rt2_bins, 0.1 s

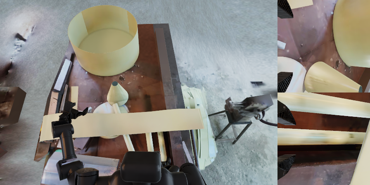R 156 -191 90, 46 -30 -84, 4 -93 36, 63. L 589 448 199, 75 -30 -59, -39 -92 -2, 105. Camera 32 14 1440, 47 -3 -88, -5 -100 1

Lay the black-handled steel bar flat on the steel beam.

0 128 115 139 134 136 128 102 128 128 128 128 128 128 0
